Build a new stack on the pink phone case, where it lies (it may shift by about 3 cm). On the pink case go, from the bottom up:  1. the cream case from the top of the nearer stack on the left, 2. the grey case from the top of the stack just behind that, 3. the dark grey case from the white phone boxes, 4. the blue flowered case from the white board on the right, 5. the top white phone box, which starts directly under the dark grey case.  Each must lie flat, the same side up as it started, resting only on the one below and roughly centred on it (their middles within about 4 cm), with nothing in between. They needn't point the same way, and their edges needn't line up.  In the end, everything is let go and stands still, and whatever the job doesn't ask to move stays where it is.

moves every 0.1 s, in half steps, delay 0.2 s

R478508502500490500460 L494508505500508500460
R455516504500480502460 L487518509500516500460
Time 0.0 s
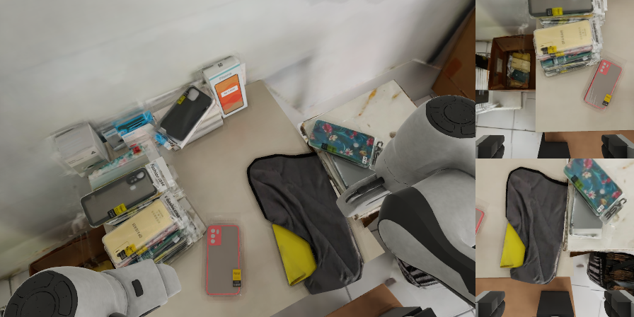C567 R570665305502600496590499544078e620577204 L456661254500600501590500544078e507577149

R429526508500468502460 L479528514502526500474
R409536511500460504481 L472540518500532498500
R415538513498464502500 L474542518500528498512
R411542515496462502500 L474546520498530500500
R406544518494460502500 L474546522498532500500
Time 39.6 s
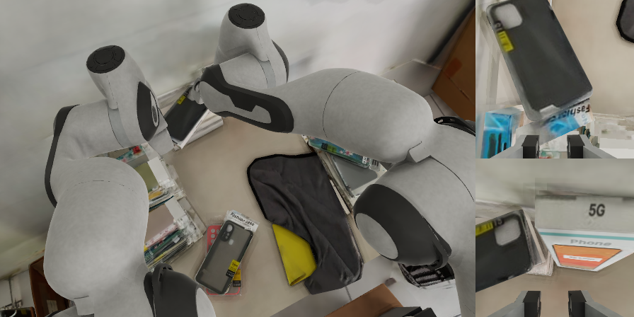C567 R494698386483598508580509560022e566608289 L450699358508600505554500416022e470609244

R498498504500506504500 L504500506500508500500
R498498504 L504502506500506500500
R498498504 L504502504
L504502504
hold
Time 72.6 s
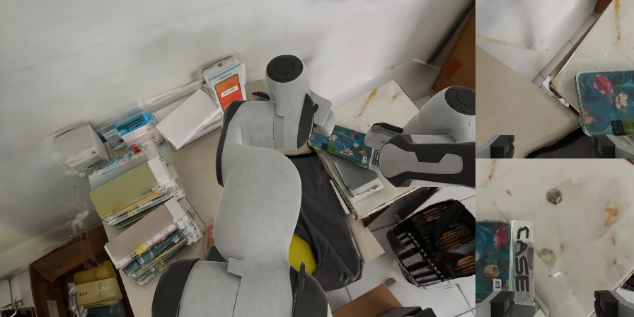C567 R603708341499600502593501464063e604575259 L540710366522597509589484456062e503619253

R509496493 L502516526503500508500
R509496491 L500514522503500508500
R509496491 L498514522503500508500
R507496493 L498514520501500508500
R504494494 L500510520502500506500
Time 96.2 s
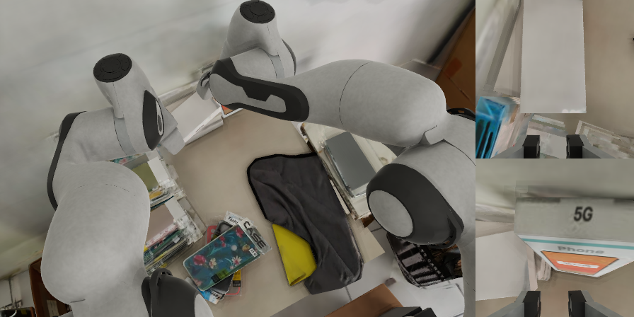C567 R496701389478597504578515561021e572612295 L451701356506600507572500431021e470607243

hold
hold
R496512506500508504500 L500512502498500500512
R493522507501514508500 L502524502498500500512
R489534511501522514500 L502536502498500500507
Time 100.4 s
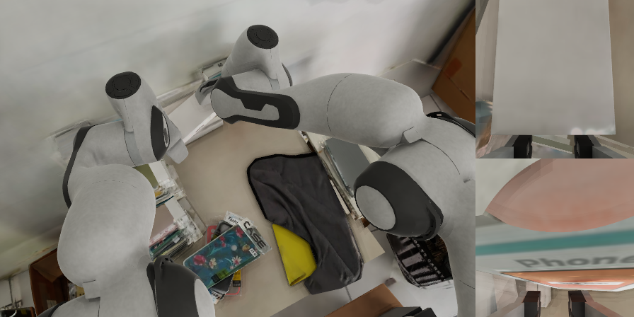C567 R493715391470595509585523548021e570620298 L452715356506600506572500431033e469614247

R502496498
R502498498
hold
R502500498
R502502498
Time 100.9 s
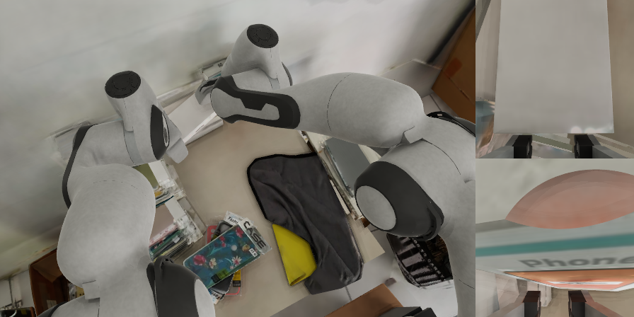C567 R493715391470595509585523548021e570619298 L452715356506600506572500431033e469614247

R502502498
R498502494 L506504500
R495500492 L510506503
R485500487 L517506511
R477498482 L525504518
R472500478 L530506525
R470500477 L534506531
R460500471 L543506538
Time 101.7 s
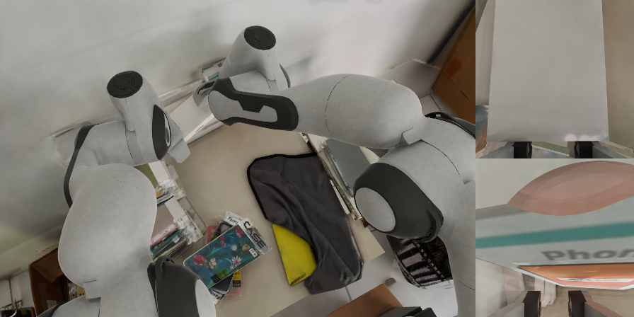C567 R492715390470595508584522549021e569619298 L453715356506600505572499431033e469614247

R453500464 L550506546
R453500464 L548506546
R453502466 L548506548
R453502466 L548506548506500496500
R453502466498504504500 L548506548508500497500
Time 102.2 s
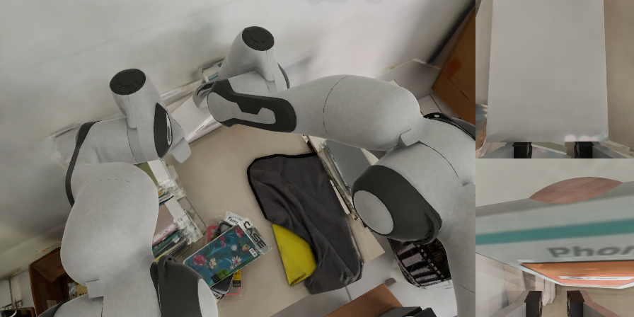C567 R492715389472595509584521550019e569618297 L453715356505600503572498431033e469614247

R455490462498504504500 L549492544508500497500
R457480460498504504500 L551478542508500497500
R460466455498504506500 L553462540508500497500
R462454451498502506500 L555444537510500495500
R464446447495502510500 L556432533513500491500
R467440441493500511500 L558424529517500487500
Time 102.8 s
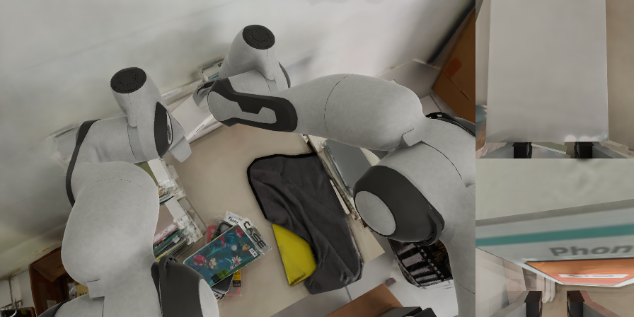C567 R492712389471595510584520550019e569616296 L453713356505600503572498431033e470613247

R464458443491500511500 L558440527515498487500
R460476443491500509500 L556460527513498487500
R456494446491498507500 L552476528513498487500
R454504450491498507500 L550488530511498487500
R452506454491498507500 L550492532511498487500
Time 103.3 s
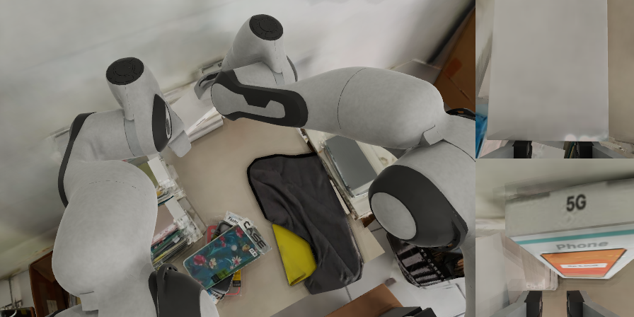C567 R494703388470595511585522548019e572610294 L455705356505600505572500430033e470609244

R451504456493498507500 L549490534513498489500
R451502458493498507500 L549488536513498489500
R451502458493498507500 L549486538513498489500
R449500458493498507500 L547486538513498489500
R451472458493498507500 L549458536513498489500
R451442456493498507500 L549428536513498489500
R455406442493496507500 L553392520513498489500
R458382426491496507500 L558368505511496489500
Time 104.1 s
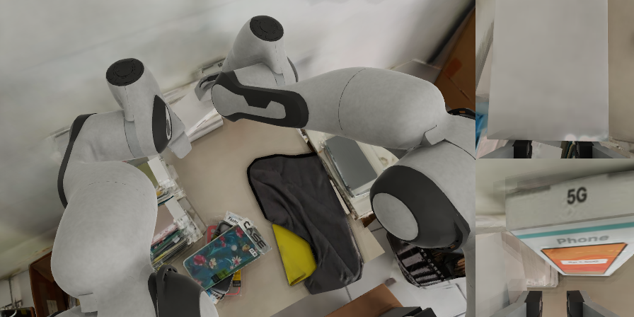C567 R494703388470595510585522548019e572609293 L455704355505600505572500430033e471607243

R466398401492494505500 L566384475511494489500
R474426379492494505500 L572412454511494489500
R476458374492494505500 L575444446511494489500
R479490366492492503500 L577476440511492489500
R479506366494492505500 L577494440513490489500
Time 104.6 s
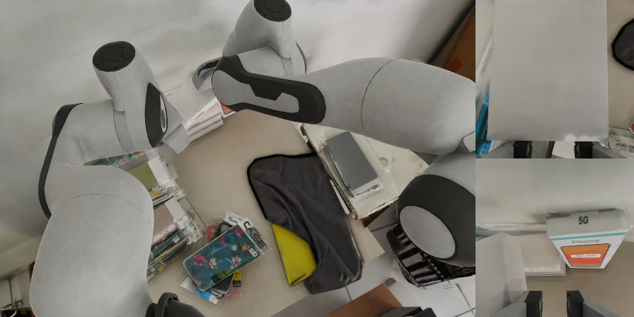C567 R495685380469595510583523550019e576598286 L457686347505600505572500431033e474595234

R478514374494492505500 L575502446513490489500
R478518374496492506500 L575506446513488489500
R478520374496490506500 L575508446515488489500
R476518380498490506500 L572506452515488491500
R476520380498490506500 L572508452515488491500
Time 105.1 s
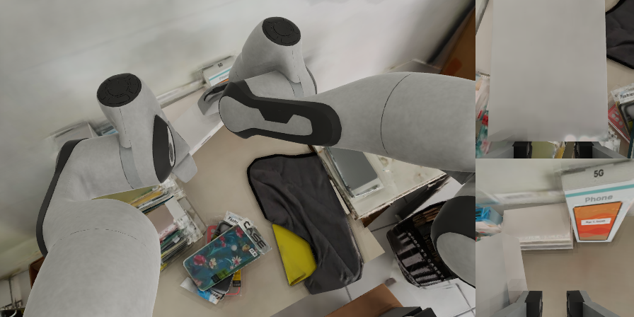C567 R499688365469595507582523552019e580589278 L462689330506600504574498433033e477585223

R476524378498492506500 L572510452515488493500
R475522384498492506500 L570508457515490493500
R475524384498492506500 L568512457515490493500
R475526382498490506500 L568512457515490493500
R475524388500490506500 L565510463515490493500
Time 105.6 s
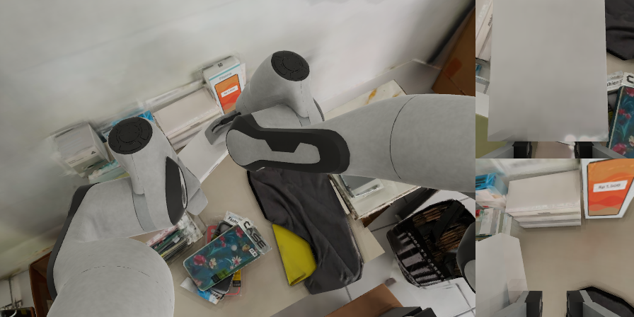C567 R503694350469595505580523555019e582585272 L467695314507600504577498436033e481580215

R475524386500490506500 L565510461514490495500
R475524384500490506500 L564510459514490495500
R473522389498492506500 L561508465514490495500
R473524387498490504500 L561508463514490497500
R473524385498490504500 L559508463514492497500
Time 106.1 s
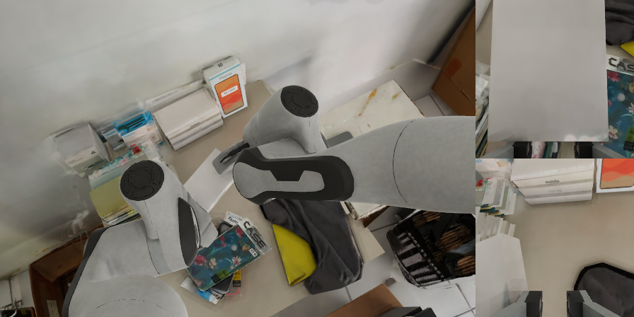C567 R506701336468595504578524557019e583582268 L472702299508600504579497439033e484577209

R473522389500490504500 L557506468514492497500
R473522387500490506500 L557508466516492497500
R475522386500490506500 L557508466516494499500
R475522390498490504500 L552506472516494499500
R475522390498490504500 L552506472514496499500
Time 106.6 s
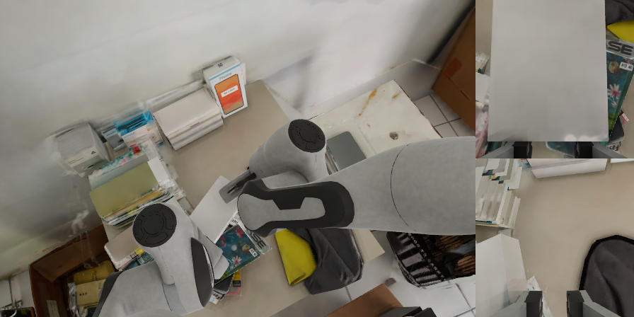C567 R510707322468595503576524560019e583581265 L477709283508600505582496444033e488574204

R472520393498490504500 L548502478514496499500
R472518401498490504500 L545500486516498499500
R469512413498492504500 L540494499516498501500
R466516427498492504500 L537496515516500501500
R463518441498492506500 L534496527514500501500
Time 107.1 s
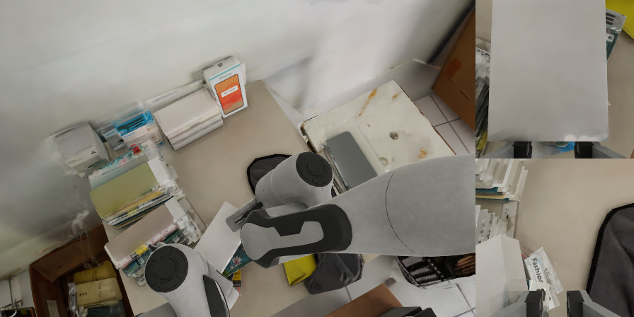C567 R513713309468595502575524562019e583580264 L482715269508599506584496447033e490574202

R460520449498494506500 L529498536514500501500
R458522454496494506500 L527498542514500499500
R455526458496494506500 L526502546514500499500
R455528460496494506500 L524504546512500499500
R453530460494494505500 L524508548512500499500
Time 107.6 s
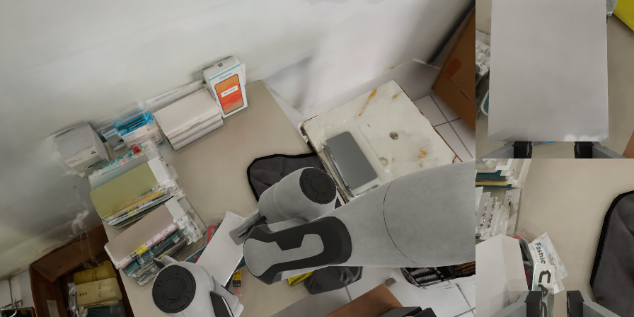C567 R514715305469595503574522563019e583580264 L483717265507600507585497447033e491574202

R453530460493496507500 L524510546512500499500
R453526462493496507500 L524506550512500497500
R451520466493496507500 L522502552512500497500
R450514468493496507500 L522496554512500499500
R448510470495496508500 L517494558512500499500
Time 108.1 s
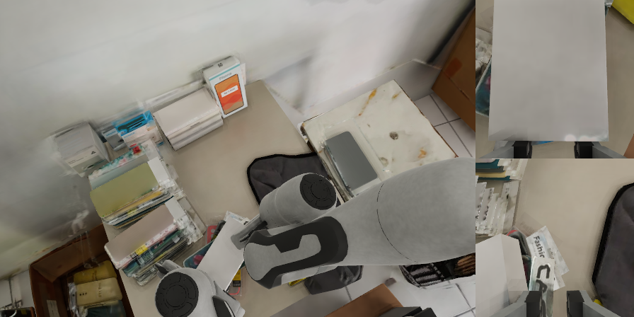C567 R515718303469595503574522564019e582582267 L484720263507599507585497447033e490574204

R448508470495496508500 L517492558510500499500
R448508470495496508500 L518492556510500499500
R448510470493496507500 L518492556510500499500
R448510470493496507500 L518492556510500499500
R448510470493496507500 L518492556510500499500
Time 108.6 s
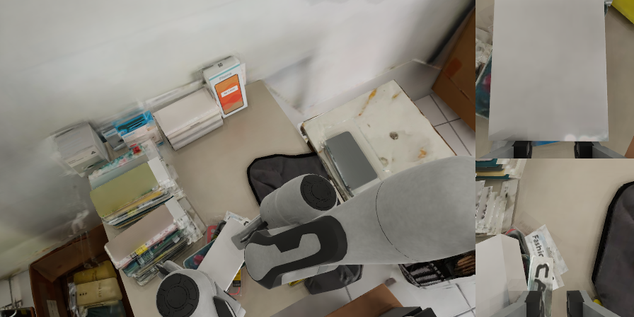C567 R515718303469595503574522564019e582582268 L484720263507599507585498447033e490575205

R442522471494496505500 L509496559510500499500
R434536473494496505500 L501500562510500499500
R440540477496496506500 L499508556510500499500
R445542482496496506500 L496512552508500499500
R461532491496498506500 L493512538506500498500
R474520502498498504500 L488510523
R485510513 L483506513504500500500
R496504526502500502500 L480506498502500500500
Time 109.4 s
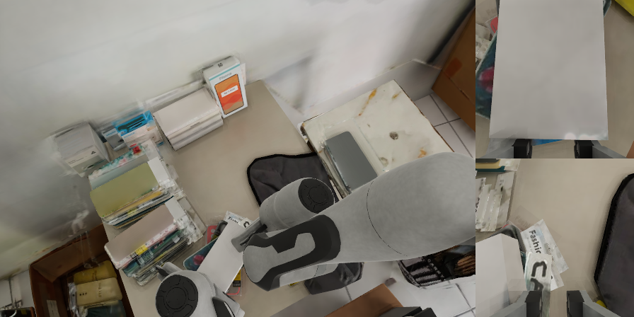C567 R515722302470595503574522564019e580584270 L483722262507599507585497447033e489575206

R501500532 L477502492
R503496534 L475498488
R498468528 L478470496
R490440519 L486440503
R488398519 L488396505
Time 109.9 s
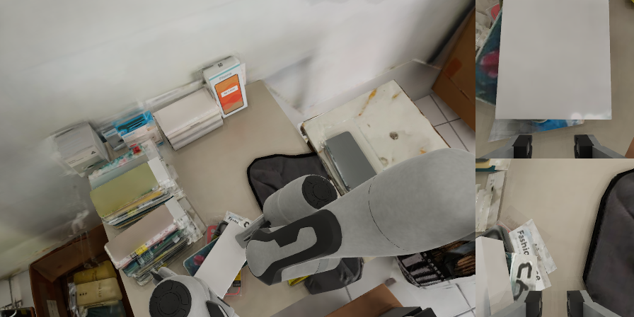C567 R518722306470595503575521563019e582583269 L480722259508600506585497447033e490574203

R490362519502496504500 L486360503
R498336520 L480334494508500503500
R506324521 L475320486508500505500
R507368511 L479362486508498505500
R504416502 L485410491508498505500
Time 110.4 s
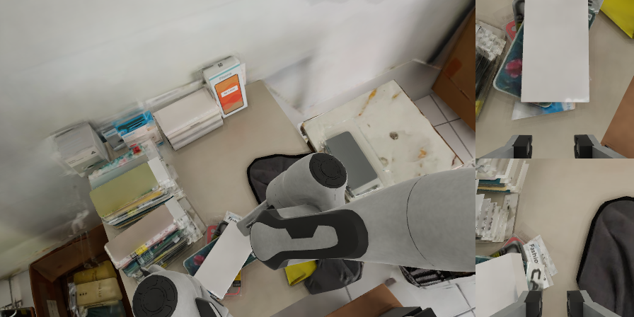C567 R518706309469595501573523564019e587577257 L479707259510599504584494447033e499571187

R498464496 L490458497508498505500
R492494495 L496486504
R486502499 L497496510
R482500503 L499494516
R482498505 L499494516
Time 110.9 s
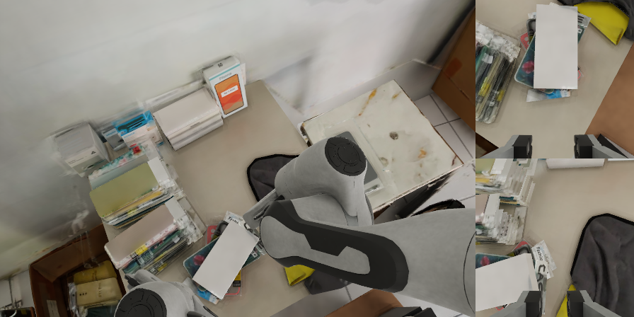C567 R521693310470595503573521565019e592572240 L477693255507600506585497447033e512574166

R483498507 L501494516
R485498509 L501494516
R487498509 L503496512
R491500507 L503500508
R494504505 L504504504
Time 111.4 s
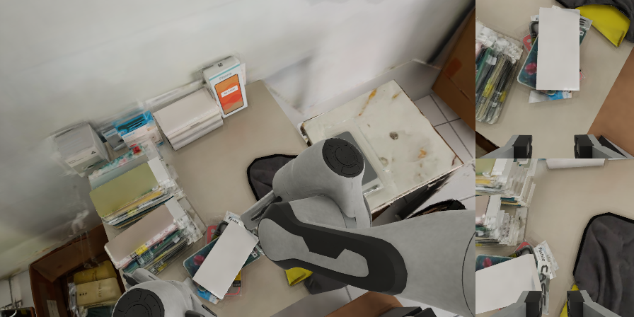C567 R520692310469595504574522564019e592572240 L476692257507599508585498448033e512573166

R498506502 L504504502
R498504502 L502504500
hold
hold
hold
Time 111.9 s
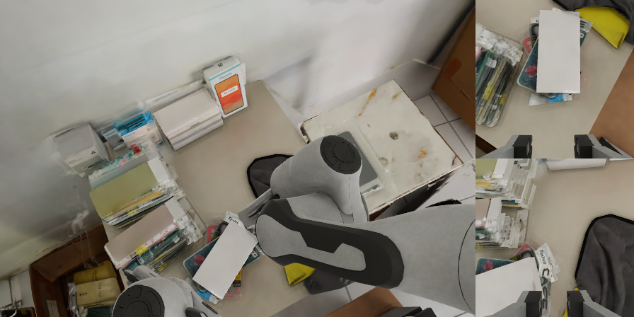C567 R519693310468595503574523563019e591572241 L477693257508599508585498447033e511573167

hold
hold
hold
hold
hold
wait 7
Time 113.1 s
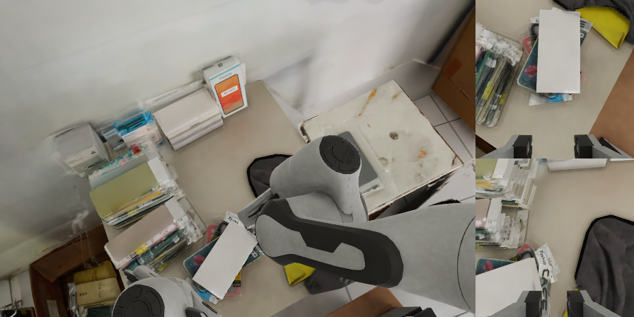C567 R518693310468595503574523564019e591572242 L477693257508599508585498447033e511573167

hold
hold
hold
hold
hold
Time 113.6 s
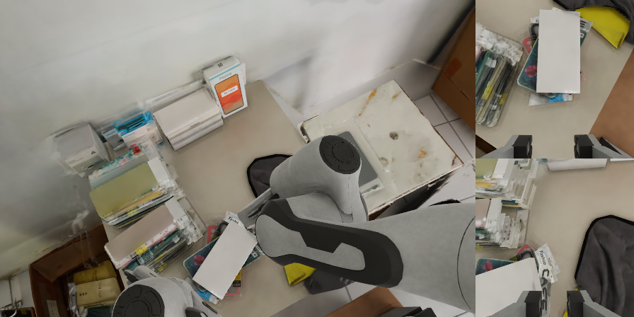C567 R518693310468595503574522564019e591572242 L477693257508599508585498447033e511573167

hold
hold
hold
hold
hold
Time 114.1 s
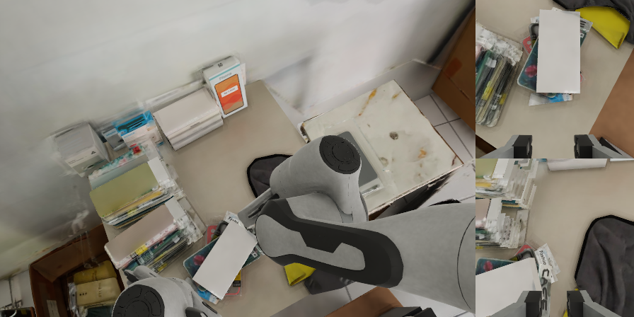C567 R518693310468595503574522564019e591572242 L477693257508599508585498447033e511573167

done
